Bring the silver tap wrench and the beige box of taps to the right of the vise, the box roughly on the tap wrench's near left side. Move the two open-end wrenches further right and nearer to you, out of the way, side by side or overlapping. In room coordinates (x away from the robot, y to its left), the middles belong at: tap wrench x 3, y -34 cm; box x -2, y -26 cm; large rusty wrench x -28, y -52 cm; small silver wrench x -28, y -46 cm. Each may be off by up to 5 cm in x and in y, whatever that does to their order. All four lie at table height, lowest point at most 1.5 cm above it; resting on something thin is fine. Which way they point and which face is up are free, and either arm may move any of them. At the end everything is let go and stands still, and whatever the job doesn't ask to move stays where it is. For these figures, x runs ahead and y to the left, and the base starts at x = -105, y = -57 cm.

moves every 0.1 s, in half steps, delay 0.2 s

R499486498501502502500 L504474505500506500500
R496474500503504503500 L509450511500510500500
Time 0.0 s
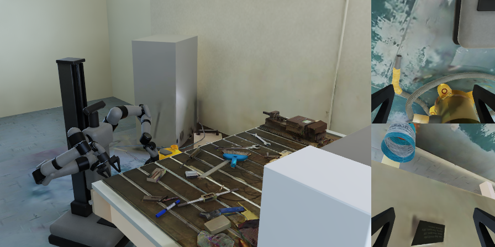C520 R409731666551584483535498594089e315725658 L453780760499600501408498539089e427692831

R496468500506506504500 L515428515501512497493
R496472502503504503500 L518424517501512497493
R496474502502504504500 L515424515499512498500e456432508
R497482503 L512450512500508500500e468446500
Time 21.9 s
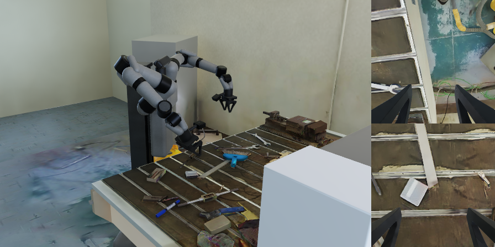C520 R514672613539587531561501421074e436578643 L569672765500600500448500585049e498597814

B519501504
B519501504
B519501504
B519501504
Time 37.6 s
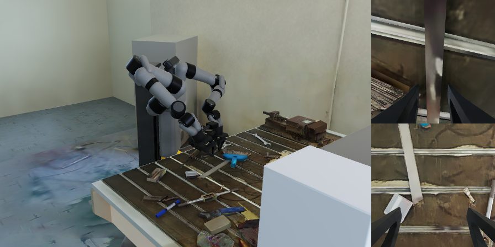C520 R527672612539587532562501422074e449578640 L547705698500600500422500562032e552627777

L545438529500484500500
L555470539502478500500
L556490541502474502500e484476530
L555496539501474504500e487480525
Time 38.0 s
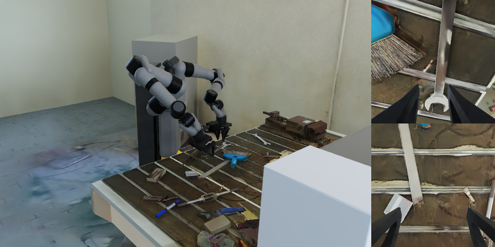C520 R527672612539587532562501422074e449578640 L555693702502600499416502554032e550620781

L567496537500476500500
L569498537500476498500
L561502538500476500506
L559504539500476502506
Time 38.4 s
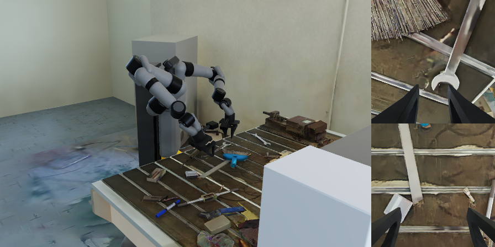C520 R527672612539587532562501422074e449578640 L568693710501600500407500538032e548618786

L559504539500476502500
L559502537500476502500
L557504537500476502500
L559504537500476502500
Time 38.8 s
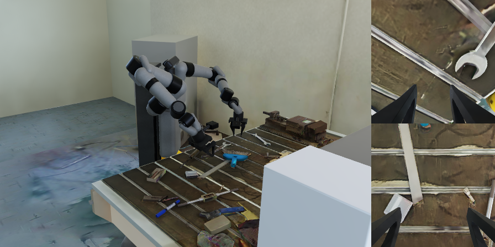C520 R527672612539587532562501422074e449578640 L581693717501600500402501521037e547619788

L557504539498476502500
L557504539498474502500
L555504538500476502500
L556506535501476504505
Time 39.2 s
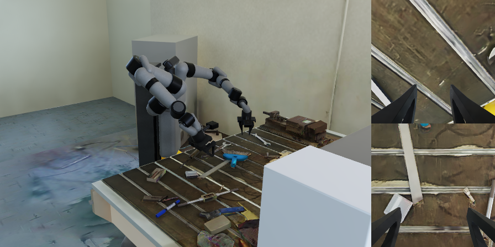C520 R527672612539587532562501422074e449578640 L594694724502600500400502503037e548621789

L556504533498476502505
L553502528498478502500
L530502518500486502500
L525502513500490502500
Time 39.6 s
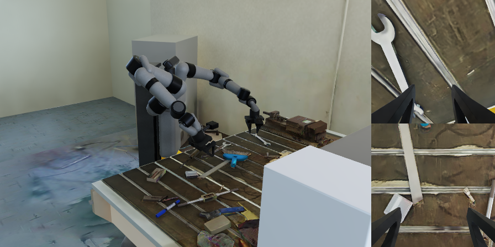C520 R527672612539587532562501422074e449578640 L606695732501600500401501486041e549623788

L525500511498490500500
L528500517500490500500
L521500514500492500500e504492489
L518498508500494502500
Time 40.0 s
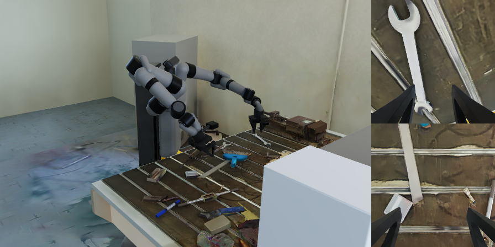C520 R527672612539587532562501422074e449578640 L612695735501600500403501478041e550623786

L515494505500496500500
L515492501
L511496502498498500500
L511496504
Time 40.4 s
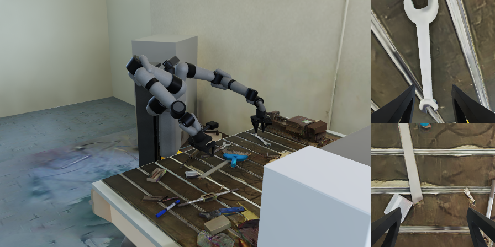C520 R527672612539587532562501422074e449578640 L614697737500600501404500473041e551623784

L511496502500498500500
L509498502500498500500
L506496499
L504496499
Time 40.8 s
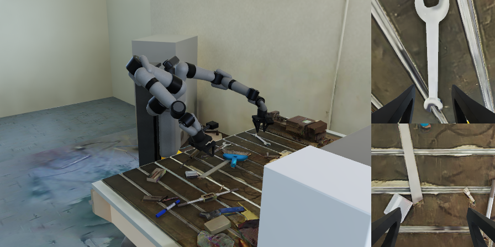C520 R527672612539587532562501422074e449578640 L616696738500600501404501471041e551623784

L500496500
L500496498
L500496498
L500496498
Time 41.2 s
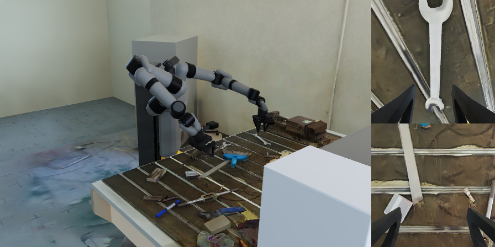C520 R527672612539587532562501422074e449578640 L617696738500600501404501470041e551623783

L500494498
L500496498
hold
hold
hold
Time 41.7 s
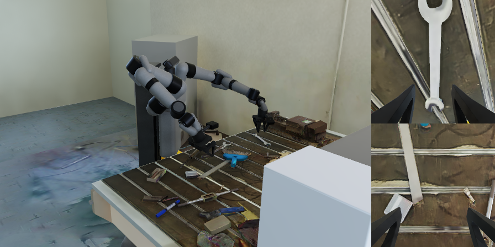C520 R527672612539587532562501422074e449578640 L617696738500600500404500471041e551624783

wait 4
L500502500
L500506500
L500510500
L498512498
L500508498
L502506500
L502506500
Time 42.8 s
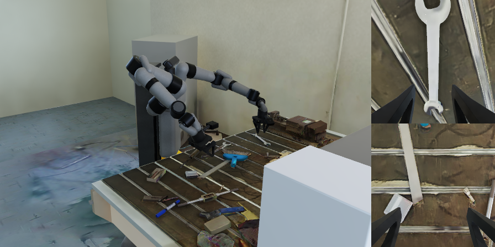C520 R527672612539587532562501422074e449578640 L616698738499600500404499471041e551625783

L502510500
L502512500
L502508500
L502508502500498498496
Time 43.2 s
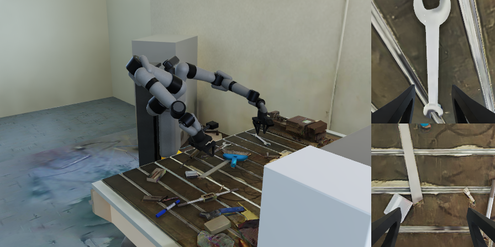C520 R527672612539587532562501422074e449578640 L616700738499600500404499471041e551626783

L502508502
L500512502
L498512502
L500508500
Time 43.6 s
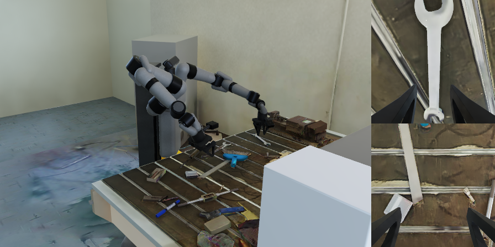C520 R527672612539587532562501422074e449578640 L616701738500600500404500471038e552627783

L502508498
L502508500
L502510502
L503512504
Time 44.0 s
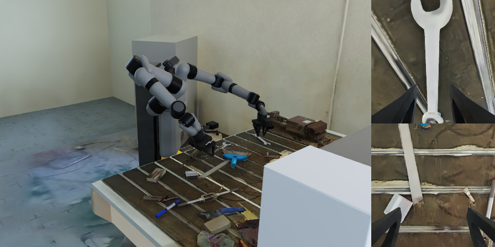C520 R527672612539587532562501422074e449578640 L616703737500600499404500471038e552628783

L502508502
L502508500
L502508502
L502512502
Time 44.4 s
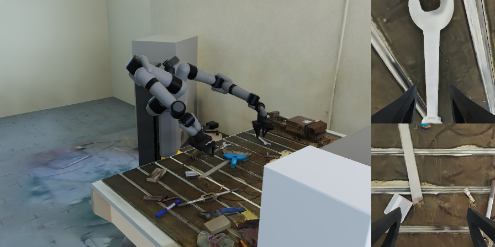C520 R527672612539587532562501422074e449578640 L616705737500600499404500471038e552629783

L502512502
L502508502
L502508502
L503508504
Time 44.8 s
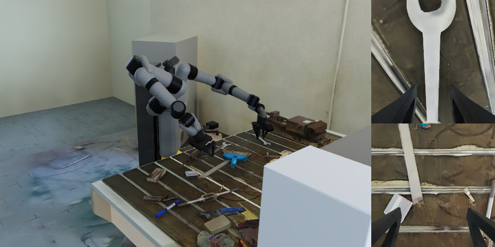C520 R527672612539587532562501422074e449578640 L616707737500600499404499471038e552631783

L502508502
L502508502
L502510502
L502508502
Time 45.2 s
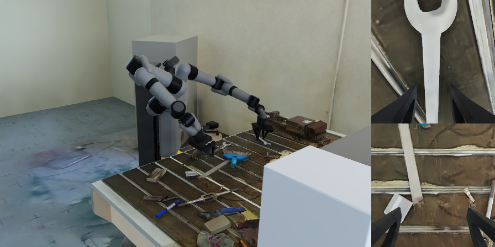C520 R527672612539587532562501422074e449578640 L616708737500600499404500471038e552631783

L500500500
hold
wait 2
L500500500500500500463
L500502500500500500463
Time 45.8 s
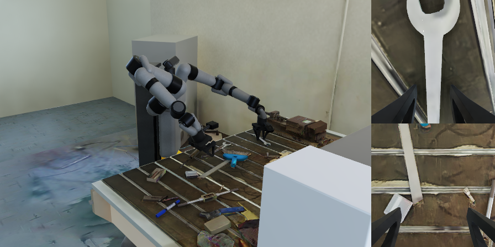C520 R527672612539587532562501422074e449578640 L617708737500600499404500471037e552632783

L500502502500500500478
L500502502500500500486
L500482502500500500486
L500462502500500500486
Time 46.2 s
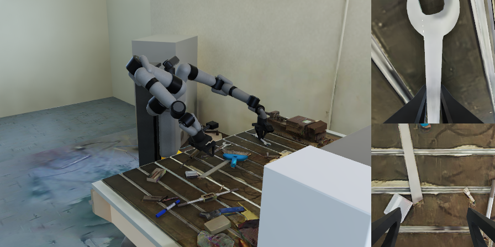C520 R527672612539587532562501422074e449578640 L617708737501600499404500471015e552630783

L498434500
L504410497
L506432499
L504468499
L496494501
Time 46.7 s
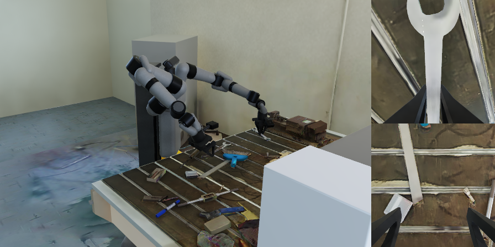C520 R527672612539587532562501422074e449578640 L618696737502600499404502471015e552626783

L494496501
L496496501
L496494501
L498494500
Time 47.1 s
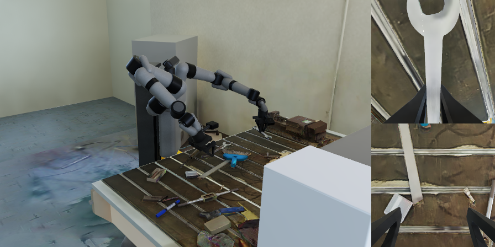C520 R527672612539587532562501422074e449578640 L617697737501600499404501471015e551624783

L500494500
L500494498
L500494498
L502494498
L502494500
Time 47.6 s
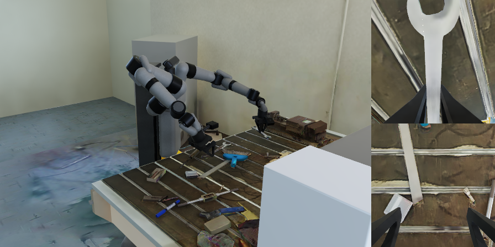C520 R527672612539587532562501422074e449578640 L616697737500600499404500471015e551624783

L502496502
L502496502
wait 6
L478498492500508500490
L456498487500518500490
L437500481500526500490
L433500481502528500490
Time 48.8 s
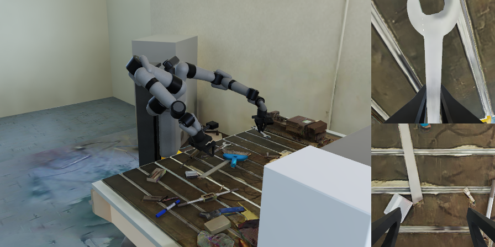C520 R527672612539587532562501422074e449578640 L612696735500600499403500476015e550623785

L439498484502526500490
L439498482500526498490
L437498483500528498490
L437500483500526500490
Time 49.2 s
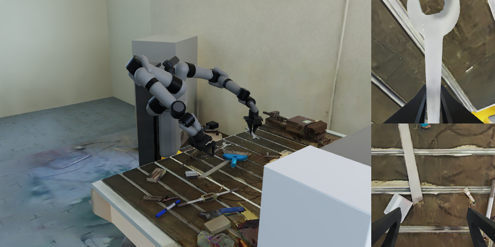C520 R527672612539587532562501422074e449578640 L599696732500600499400500494015e547621791

L439498482500526498490
L437496481500528498490
L439498480500528498490
L441498480500528498490
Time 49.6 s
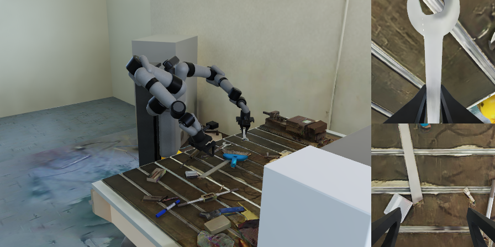C520 R527672612539587532562501422074e449578640 L586696728499600499401499513015e543618794

L437496481500528498490
L439496480500526498490
L439498480500528498490
L436498479500530498490
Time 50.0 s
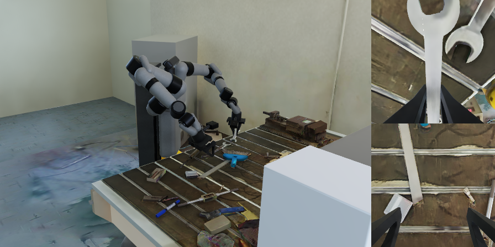C520 R527672612539587532562501422074e449578640 L573696724499600500405499531015e541615796

L438496476500526498490
L440500476500526498490
L438506476500528498490e499476484
L433508475498528500490e502474481
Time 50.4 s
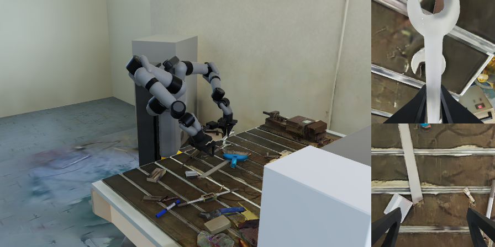C520 R527672612539587532562501422074e449578640 L561697722500600501412499547015e539613796

L461500480498518498490
L481512486498508498490
L484528491498506498490
L480532492
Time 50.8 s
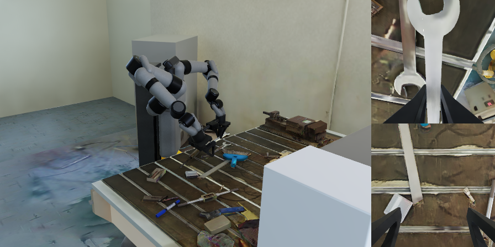C520 R527672612539587532562501422074e449578640 L553698718500600500419500558015e540610793

L483528495e512502481
L491522496500502500490e510494480
L491516498
L494510493
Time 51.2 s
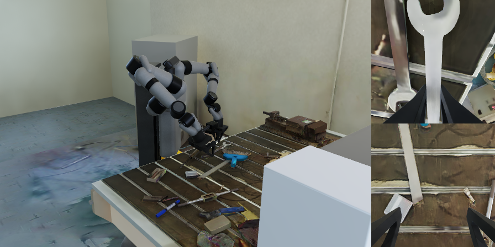C520 R527672612539587532562501422074e449578640 L549705718499600500420499559015e541612791

L493512495
L493514497500502500490
L493512497e507494486
L494512499e505492487
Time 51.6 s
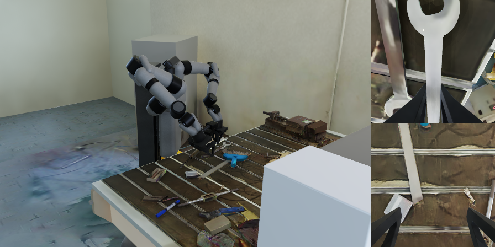C520 R527672612539587532562501422074e449578640 L548706717500600499421500561015e542612790

L496508499
L497504495
L497502496
hold
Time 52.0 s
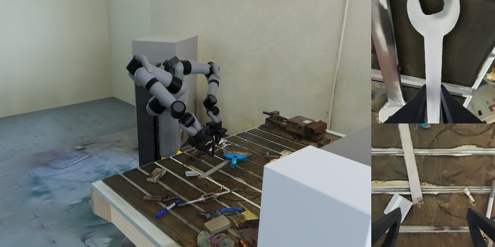C520 R527672612539587532562501422074e449578640 L548708717500600500421500561015e543612788

hold
hold
hold
hold
hold
